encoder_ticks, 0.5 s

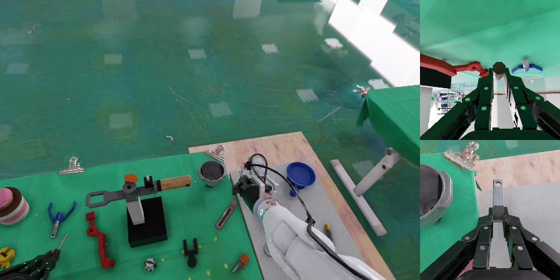R joints 55 -67 -47 56 -5 32 -31, 625 -300 58, 75 -10 -66, -14 -99 -1, 13. L joints -39 45 55 -68 7 1 -147, 490 248 51, 71 -30 -64, 38 93 -1, 14. Camera 220 -48 763, 63 -19 -75, -20 -98 7
2678,1285,1518,2687,1992,2417,1695,13,1602,2564,2678,1278,2128,2064,374,14

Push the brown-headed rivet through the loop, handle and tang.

2680,1292,1508,2680,1986,2395,1682,0,1570,2538,2718,1225,2106,2016,359,1
